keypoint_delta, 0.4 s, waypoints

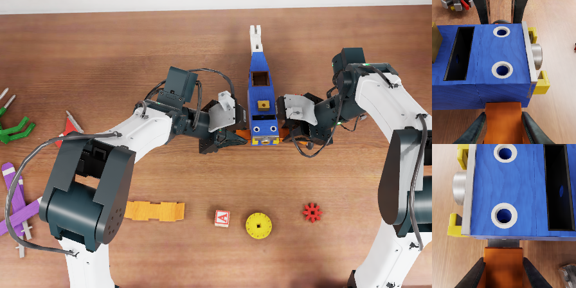R 152 823 339, -64 77 -7, -4 6 100, 26. L 49 823 335, 86 51 -1, 2 -6 -100, 26. Camera 904, -1 93 36, 100 1 0

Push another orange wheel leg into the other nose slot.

R493501499499501525501498474 L500500500499502526500499474
